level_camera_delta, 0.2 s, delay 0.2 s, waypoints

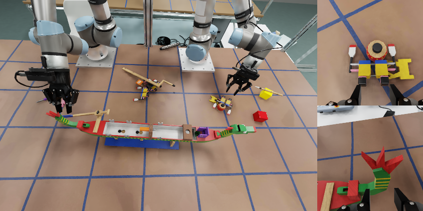R -361 516 257, 1 71 -70, -100 7 5, 37. L 478 625 469, -19 91 -36, -88 0 47, 43. Camera 706, 6 86 50, 100 -6 0

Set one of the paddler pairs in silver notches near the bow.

R500501500499500501499 L494524487500500500535
